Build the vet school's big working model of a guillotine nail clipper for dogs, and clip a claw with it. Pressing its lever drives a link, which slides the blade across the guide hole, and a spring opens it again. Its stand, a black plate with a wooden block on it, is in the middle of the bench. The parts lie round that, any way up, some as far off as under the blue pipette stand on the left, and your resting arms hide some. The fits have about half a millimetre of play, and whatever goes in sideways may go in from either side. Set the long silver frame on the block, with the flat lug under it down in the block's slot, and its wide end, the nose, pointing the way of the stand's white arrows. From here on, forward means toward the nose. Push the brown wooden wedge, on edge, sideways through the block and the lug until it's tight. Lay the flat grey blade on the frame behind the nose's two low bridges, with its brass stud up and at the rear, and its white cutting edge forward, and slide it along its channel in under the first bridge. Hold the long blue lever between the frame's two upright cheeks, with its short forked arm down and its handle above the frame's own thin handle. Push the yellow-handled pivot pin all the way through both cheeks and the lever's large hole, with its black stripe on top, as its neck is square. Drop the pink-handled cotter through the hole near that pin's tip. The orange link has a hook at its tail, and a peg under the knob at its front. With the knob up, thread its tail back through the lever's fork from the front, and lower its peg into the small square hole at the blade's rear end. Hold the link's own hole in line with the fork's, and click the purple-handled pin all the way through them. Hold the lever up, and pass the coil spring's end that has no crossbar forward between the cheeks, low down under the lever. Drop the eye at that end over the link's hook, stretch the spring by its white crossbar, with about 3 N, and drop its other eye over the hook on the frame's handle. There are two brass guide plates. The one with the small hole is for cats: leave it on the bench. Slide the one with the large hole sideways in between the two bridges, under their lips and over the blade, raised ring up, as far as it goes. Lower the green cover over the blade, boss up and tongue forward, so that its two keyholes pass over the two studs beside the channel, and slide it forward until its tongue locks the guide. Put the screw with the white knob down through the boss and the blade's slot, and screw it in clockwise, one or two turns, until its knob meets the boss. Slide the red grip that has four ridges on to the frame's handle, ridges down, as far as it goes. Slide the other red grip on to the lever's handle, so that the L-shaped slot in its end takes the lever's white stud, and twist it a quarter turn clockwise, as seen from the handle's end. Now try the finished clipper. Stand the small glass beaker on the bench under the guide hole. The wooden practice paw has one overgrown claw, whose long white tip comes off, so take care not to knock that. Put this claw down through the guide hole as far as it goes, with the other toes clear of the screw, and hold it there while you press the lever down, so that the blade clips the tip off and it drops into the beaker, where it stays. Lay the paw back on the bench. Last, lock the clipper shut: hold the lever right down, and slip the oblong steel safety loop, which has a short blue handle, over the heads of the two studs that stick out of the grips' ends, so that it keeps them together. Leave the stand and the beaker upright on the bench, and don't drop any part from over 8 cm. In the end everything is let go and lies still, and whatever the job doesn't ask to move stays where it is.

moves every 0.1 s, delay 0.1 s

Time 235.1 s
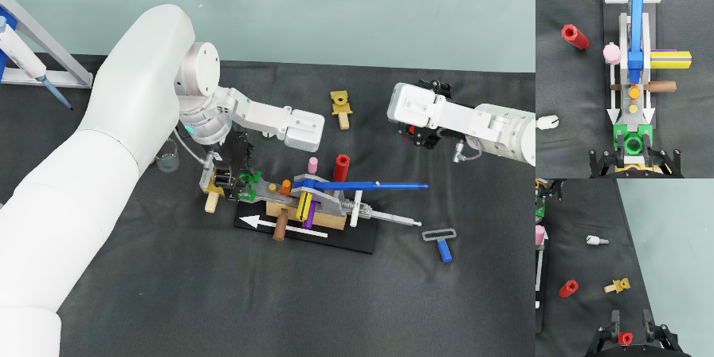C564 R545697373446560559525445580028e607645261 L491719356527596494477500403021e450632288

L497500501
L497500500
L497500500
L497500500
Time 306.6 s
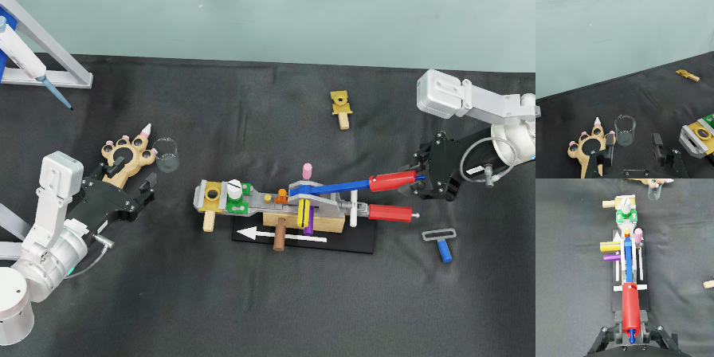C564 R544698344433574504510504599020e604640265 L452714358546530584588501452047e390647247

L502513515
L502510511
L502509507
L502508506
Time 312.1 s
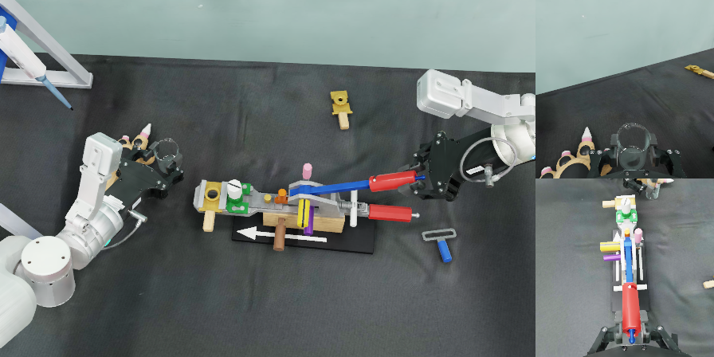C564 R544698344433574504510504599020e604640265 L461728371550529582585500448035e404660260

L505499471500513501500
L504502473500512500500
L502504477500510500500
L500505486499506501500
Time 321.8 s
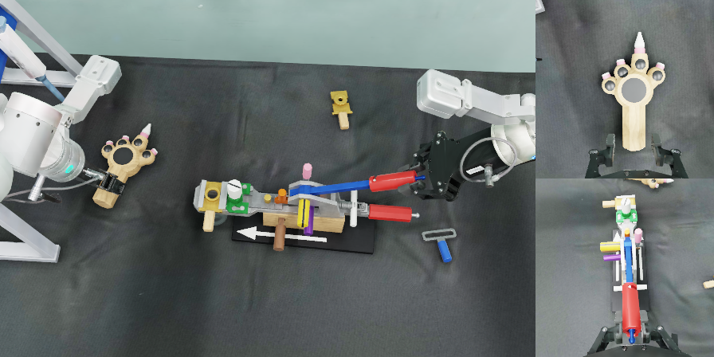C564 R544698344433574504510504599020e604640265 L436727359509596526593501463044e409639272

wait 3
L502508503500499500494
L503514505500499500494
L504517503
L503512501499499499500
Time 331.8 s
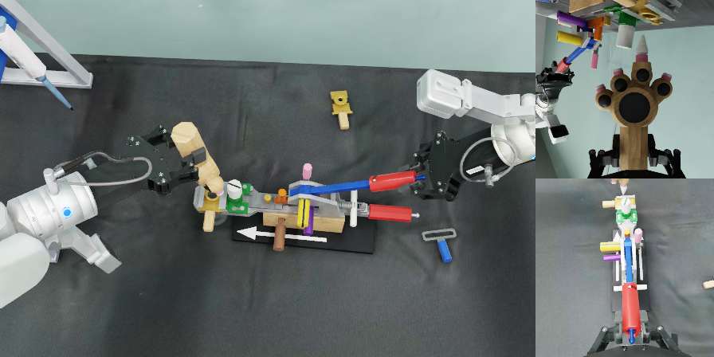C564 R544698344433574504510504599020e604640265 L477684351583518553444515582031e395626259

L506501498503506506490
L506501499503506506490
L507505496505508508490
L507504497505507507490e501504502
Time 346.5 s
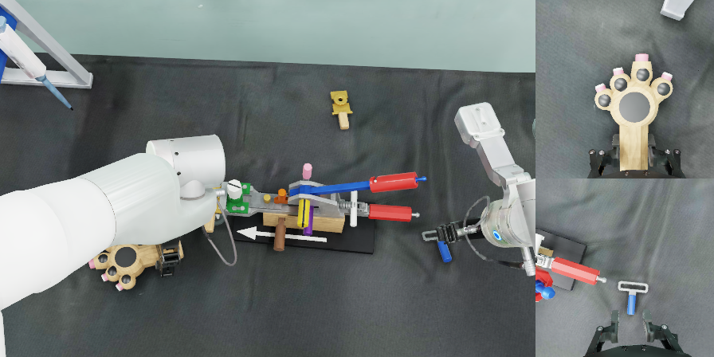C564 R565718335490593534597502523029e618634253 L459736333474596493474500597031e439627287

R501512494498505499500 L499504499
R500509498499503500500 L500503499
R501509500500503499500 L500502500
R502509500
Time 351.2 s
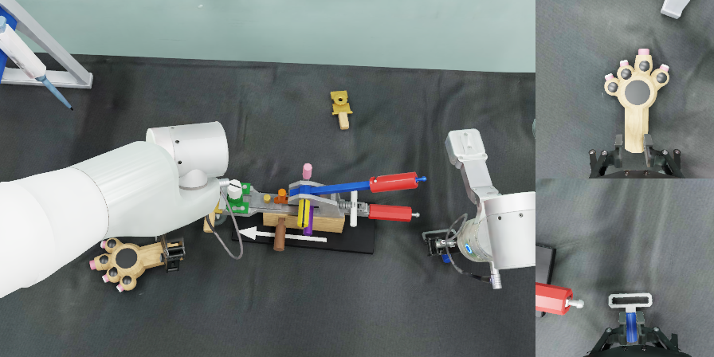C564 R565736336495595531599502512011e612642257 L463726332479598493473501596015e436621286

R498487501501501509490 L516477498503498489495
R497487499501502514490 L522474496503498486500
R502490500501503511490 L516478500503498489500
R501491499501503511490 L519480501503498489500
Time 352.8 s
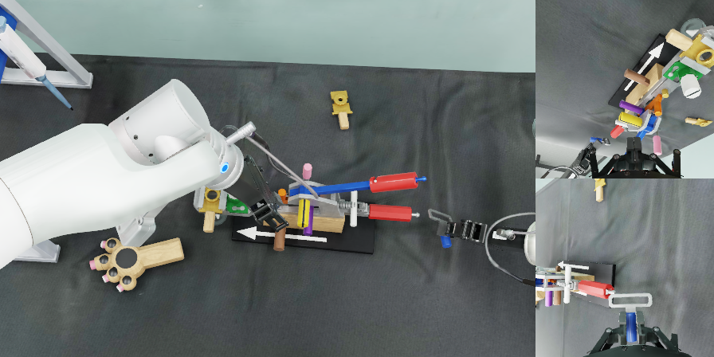C564 R562722337441569541576565502011e624644241 L504698338544589510463508593000e420618279

R499495501501503515490e501513492 L534494510503498486500
R502498501501504511490e501512493 L528495507502498489500
R500500499500504512490 L526497507502498489500
R498497500501504516490 L533495510504498485500
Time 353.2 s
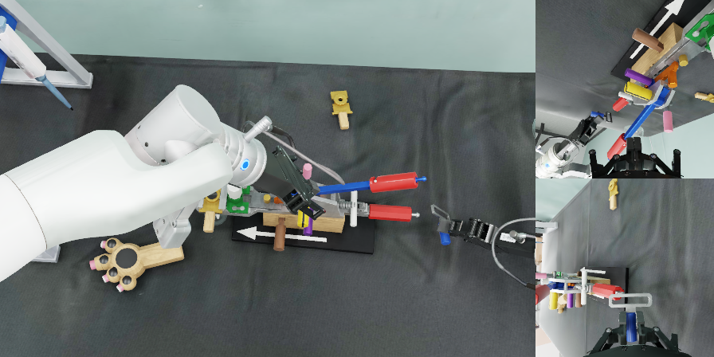C564 R561720337430556545563578500011e625648239 L516695341559579515462511592000e421623280

R500500500500503510490 L522499506502498490500
R499502500500502509490 L520501505501498490500
R496497501501502513490 L524497508503497488500
R498501500500503511490 L522500505502498490500
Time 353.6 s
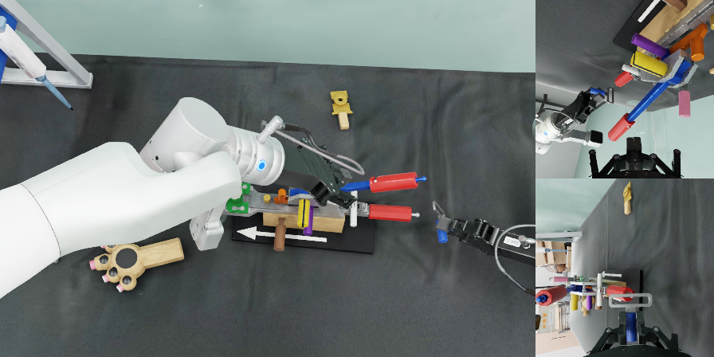C564 R560719337423542548547588500011e624651238 L527694344571567520461514591000e422629281

R498501501500503511490 L518500504501498491500
R497499501501503512490 L515500505501498492500
R497501500501502510490 L512501504501499494500
R498502500500501507490e495514498 L509500503500499496500
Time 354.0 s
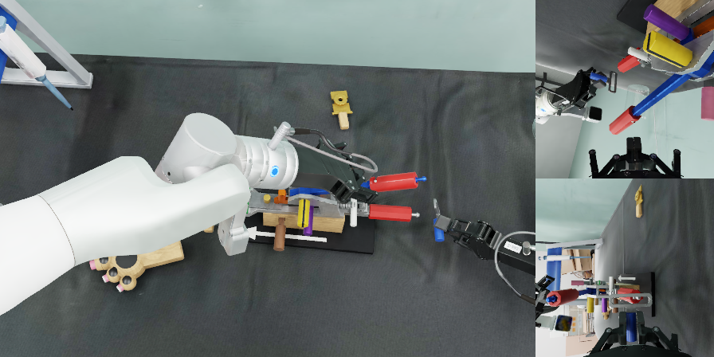C564 R559718337419528552532595500011e622655239 L533694346578558523461516591000e424634282

R498501501500502508490e494515498 L508500503500499496500
R497500501500503511490 L508499503501499496500
R496502500500502511490 L508501502501499496500
R497501500500502509490 L507500502500499496500
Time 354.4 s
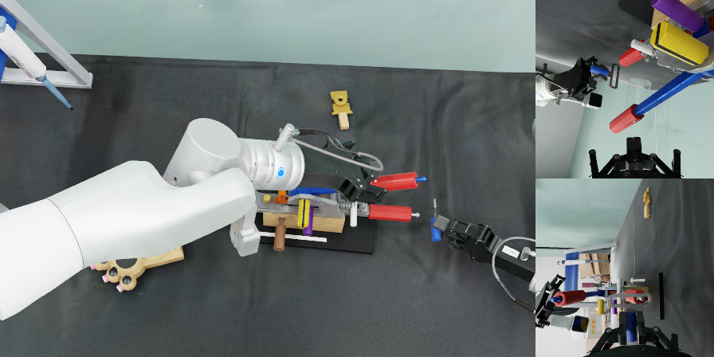C564 R558718338418516554519598500011e619661239 L536694347581553524461518591000e425636282

R497501500500502508490 L504501502
R497500501501502508490 L502500501
R497501501500501506490
R498501500500501504490e494511497
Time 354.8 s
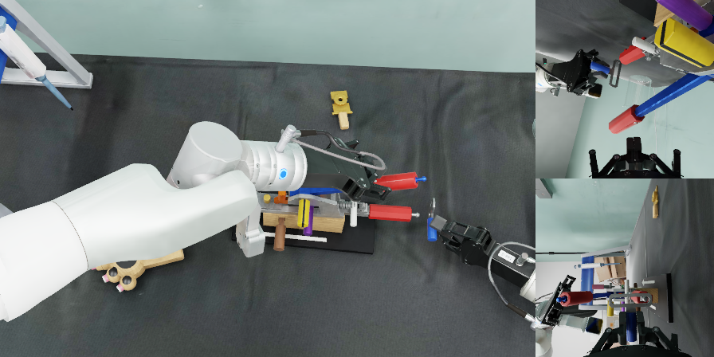C564 R557719338418506556508600501011e616665239 L537694347582552525461518590000e425637283

Re497508496
hold
hold
hold
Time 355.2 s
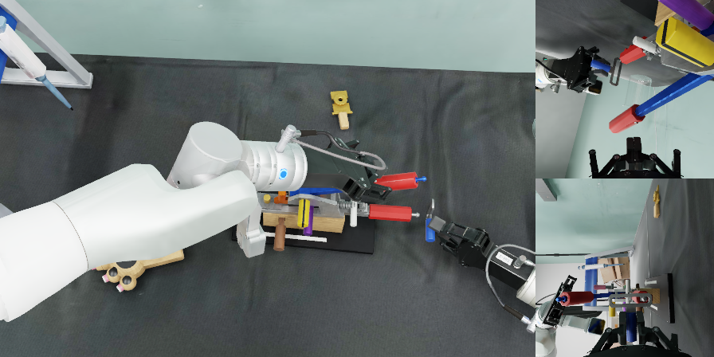C564 R557719338418504557505600501011e615667239 L538694347582551525461519590000e426637283

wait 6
L502504500500501501500
R499501500 L504508500499502501500
R498501500 L503509499
R497501500 L501509500
R497501500499499500490 L503510500500500506500
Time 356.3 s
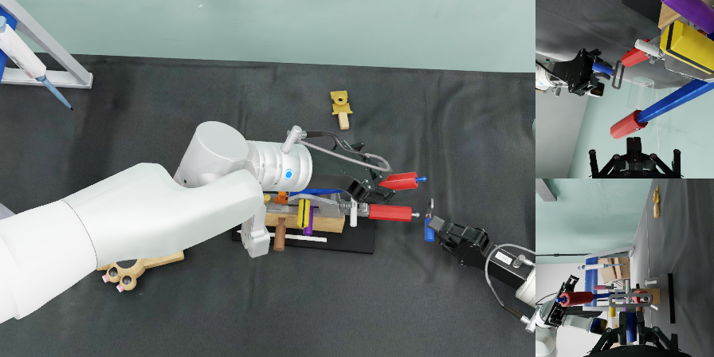C564 R557719338418504557505600500011e615667239 L539696347582552523463519591000e428638283

R497501500 L504513499500500510500
L506511500501500512500
R499500500 L505512501501500513500
L505512500502501513500
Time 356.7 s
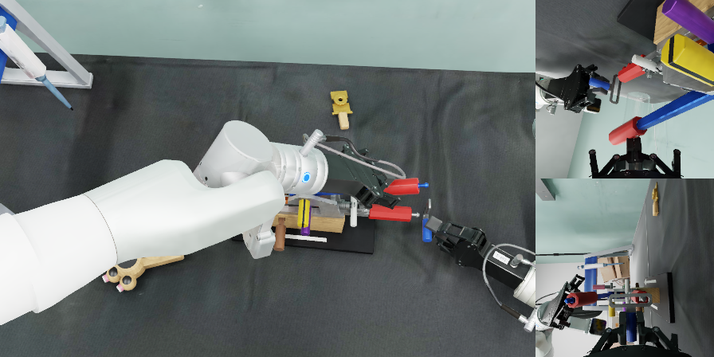C564 R556719338418505556505600500011e615667239 L541701347574563523460514590000e433636285

Re499504497 L504513500502500513500
Re499505496 L503513500501500513500
L503511500501500512500
L502506502501500507500
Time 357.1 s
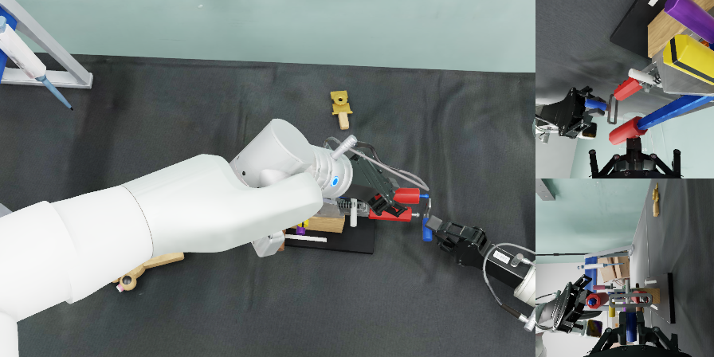C564 R556719338418505556505600500011e615668238 L543706347562575525458505591000e440633287

L501506501500501506500
L498508501500500507500
L500507500501500506500
L500506501501500506500
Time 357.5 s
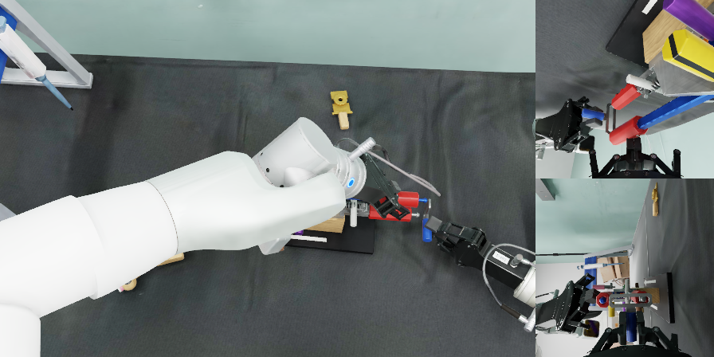C564 R556719338418505556505600500011e614668238 L544709347555580525458500591000e446632288

L499507501501500507500
L499505501501500506500
L499504501500500504500
L498503502
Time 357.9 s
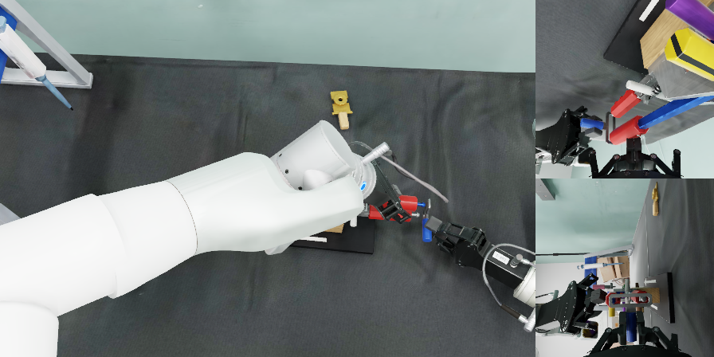C564 R556719338418505556505600500011e614669238 L544711347549584526458496591000e450632288

L498503501500500502500
L498502501
L498501501
L497501501
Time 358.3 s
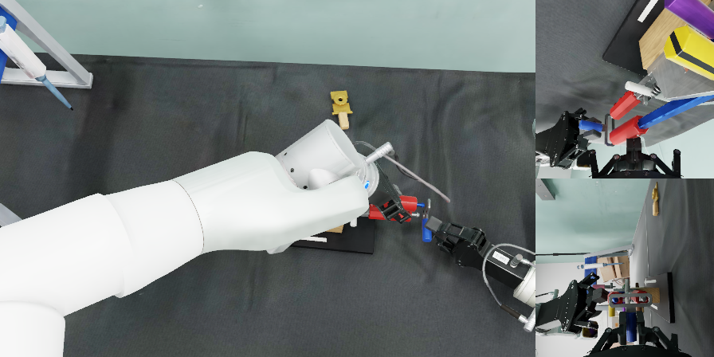C564 R556719338417505556505600500011e614669238 L544712347547584526458496591000e451632288

L497501500
L498501500
L498501501
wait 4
R499500500
R498501501502500500490 L500501500
R497500501 L500502500
hold
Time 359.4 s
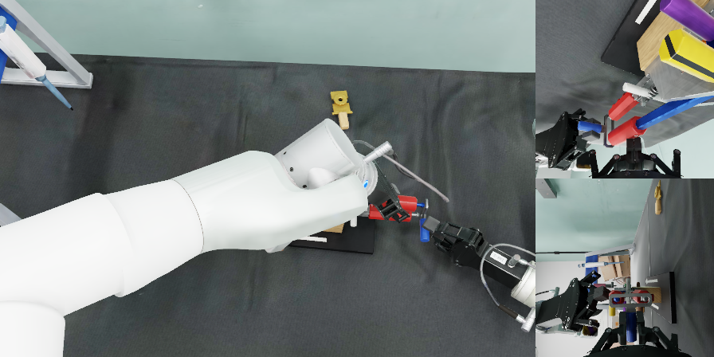C564 R555719338417504556505600501011e614669238 L544712347547585526458495591000e451632288

hold
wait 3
R500501500498500500490
hold
R499499500
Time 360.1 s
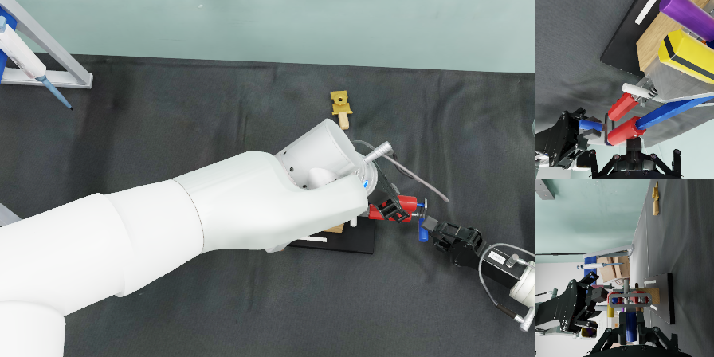C564 R555720338417504556505600500011e614669238 L544712347547585526458495591000e451632288

R498499501
R497500501
R497500500
R497500500
R497500501
R497500501
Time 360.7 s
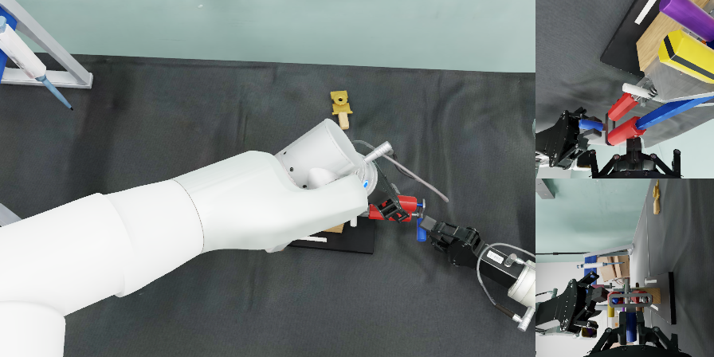C564 R554720338417504556505600500011e614669238 L544712347547585526458495591000e451632288

R497500500
R497499500
R497500501
R498500501
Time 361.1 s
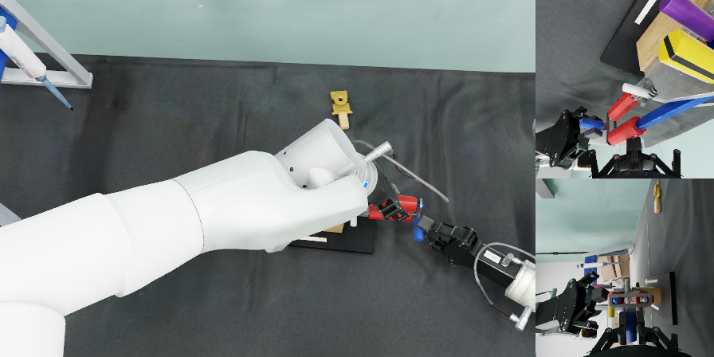C564 R553719338417504556505600500011e614669238 L544712347547585526458495591000e451632288

R498500501e500504496
R498500501e500504496
R497500500
R498500500
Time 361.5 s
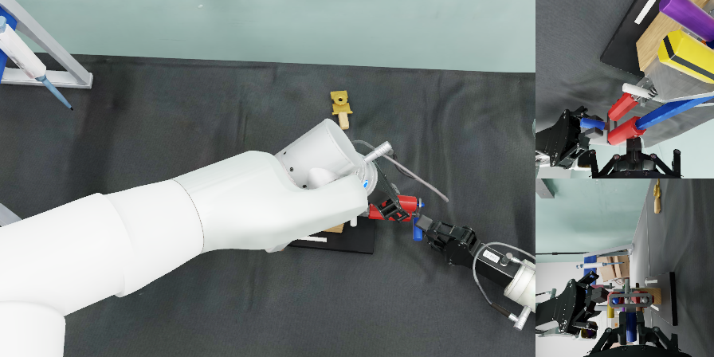C564 R552719338417505556506600500011e613670238 L544712347547585526458495591000e451632288

hold
hold
hold
L500500499
hold
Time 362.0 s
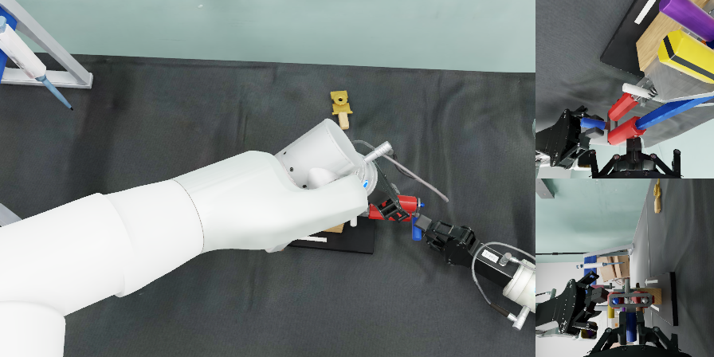C564 R552719338417505556505600500011e613670238 L544712347547585526458495591000e451632288

R499499500 L500499499
L500498499
R500498500 L500496499
L500495499
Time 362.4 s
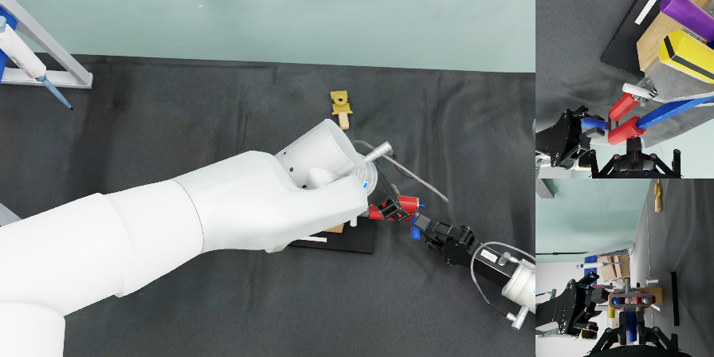C564 R552719338417504556505600500011e613670238 L544712347547585526458495591000e451631288

L501492500
L502489501
L502487501
L503487501
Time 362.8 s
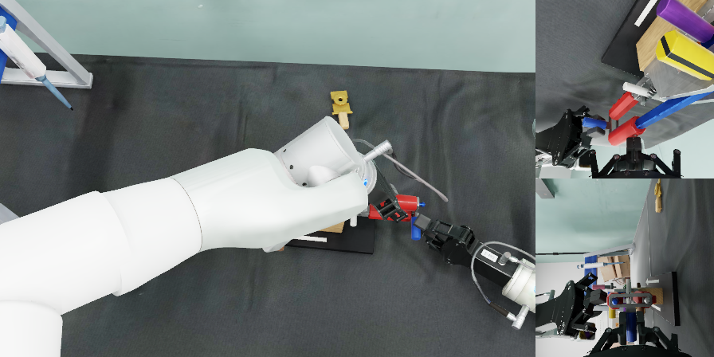C564 R552719338417504556505600500011e613670238 L543711347546585525458495591000e451630288

L503487501
L503487501
L503487502
L503490502
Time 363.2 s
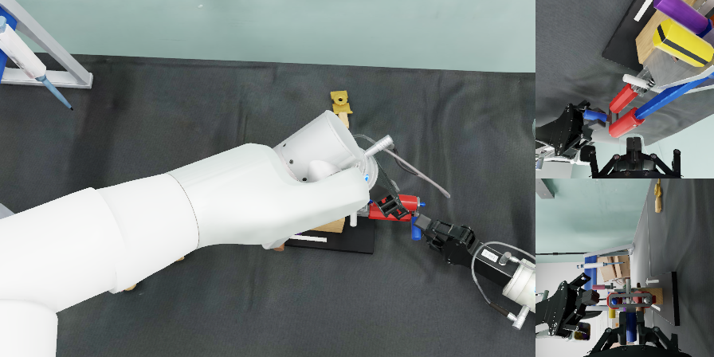C564 R552719338417505556505600500011e614670238 L543708347546585525458495591000e450629288

L503492501
L503494500
L503494500
L503495500
L503495501
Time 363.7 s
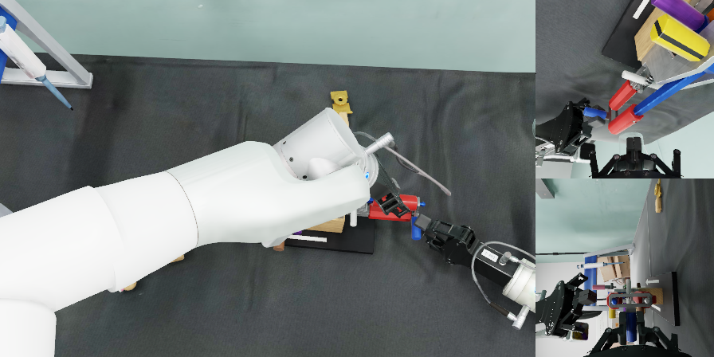C564 R552719338417505556505600500011e614670238 L543707347546585526458495591000e450628288

L503496501
L502497500
L501499500
hold
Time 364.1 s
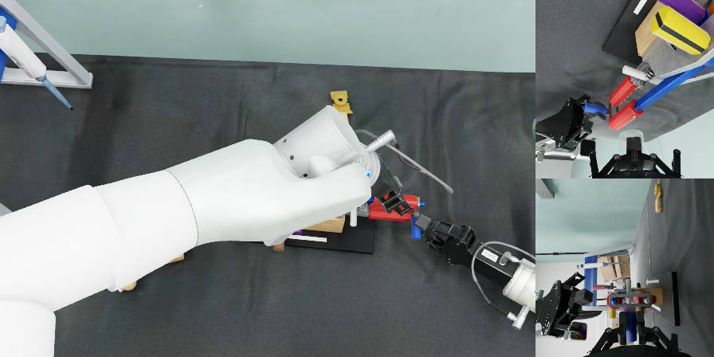C564 R552719338417505556505600500011e614670238 L543705347546585526458496591000e450628288

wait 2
R500500500499501500517 L498494498500500501540
R500500500499501500517 L495488495500500501540
R503500497500500500514 L490482490501500500530
R507500496 L485482486501500499510
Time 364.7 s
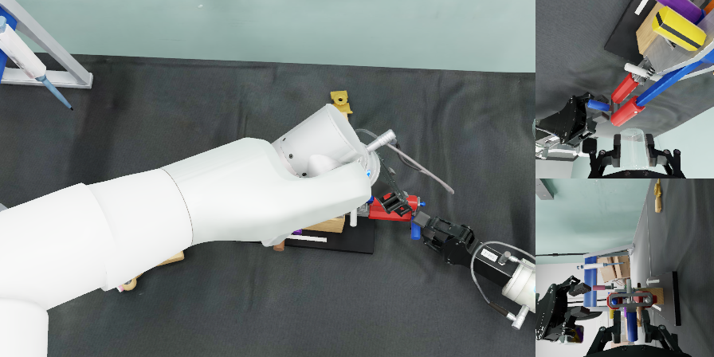C564 R552718338418505556505600499025e614670237 L542702345546585526458495591034e447626288

R511500493 L480483481
R513500490 L477485478
R509501493 L485490485
R510499493 L488492487
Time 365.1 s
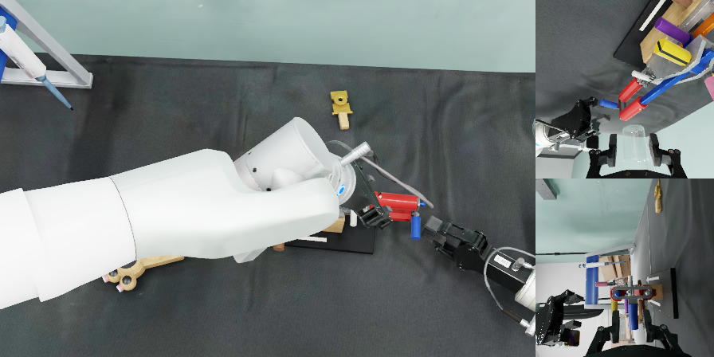C564 R557718336418505557505600499027e617668235 L534696338547584526458495591039e435623285

R511496491 L486492485
R514497491 L485492486
R508498494 L491495492
R507497495 L493496494
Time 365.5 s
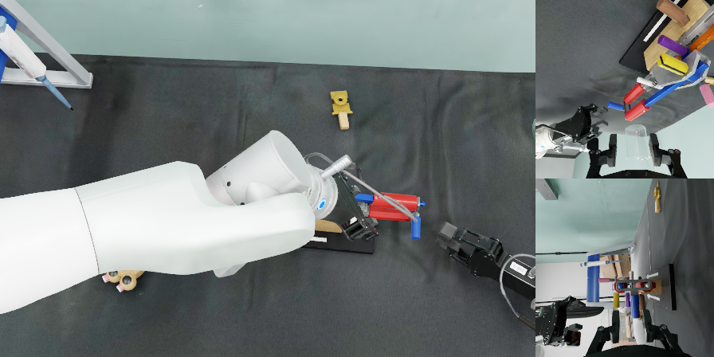C564 R560717333418505556505600499027e619667232 L529694333547584526458495591039e429621284

R507495494 L493497493
R508495495 L493497493
R506496496 L494497494
R505496497 L495497496
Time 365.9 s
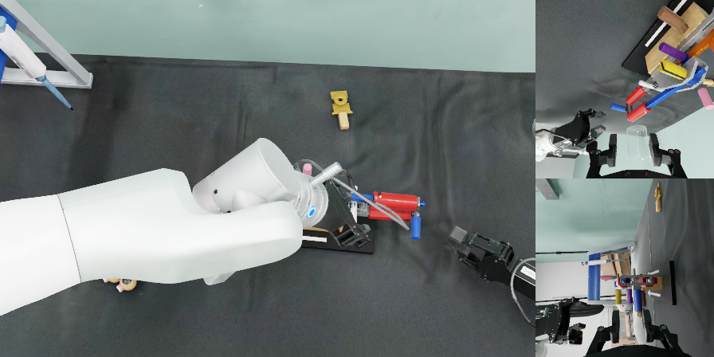C564 R563715331417505556506600499027e621665230 L527693331547584526458495591039e426621282

R505496497 L496498497
R505495497 L496498496
R505495496 L496498496
R503497498 L497498498
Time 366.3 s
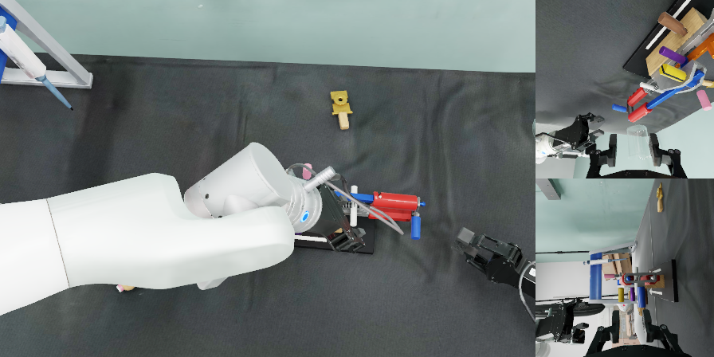C564 R565713329417505556505600499027e622664229 L525692329547584526458495591039e424620281

hold
hold
hold
hold
hold
